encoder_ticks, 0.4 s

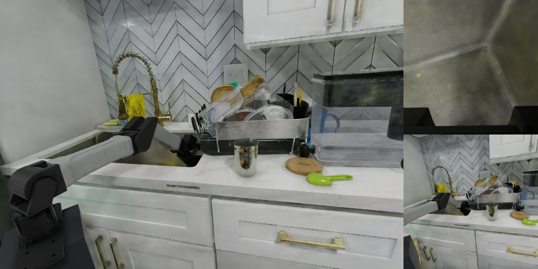R joints 27 181 142 -16 11 2, 563 249 17, 59 9 -80, 32 -94 14, 33. Camera 99 -477 543, 54 78 -32, 80 -59 -8
2352,4107,3663,1871,2170,2068,33

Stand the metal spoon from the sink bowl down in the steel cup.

2351,4121,3680,1874,2172,2079,34
